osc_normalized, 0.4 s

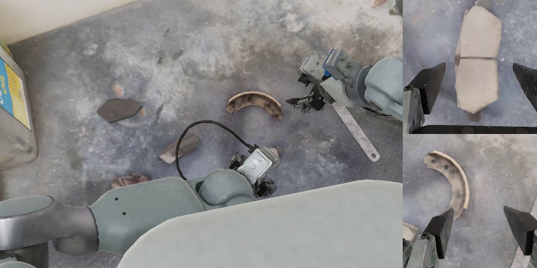R 420 -249 105, 34 35 -88, 72 -69 0, 57. L 277 -140 20, 27 -35 -90, -81 -58 -1, 72. Camera 86 32 1212, 24 -5 -97, -20 -98 0

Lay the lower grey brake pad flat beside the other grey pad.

[0.000, 0.000, 0.000, 0.000, 0.000, 0.000, -0.14, 0.102, 0.207, 0.194, 0.027, 0.029, -0.111, -0.41]
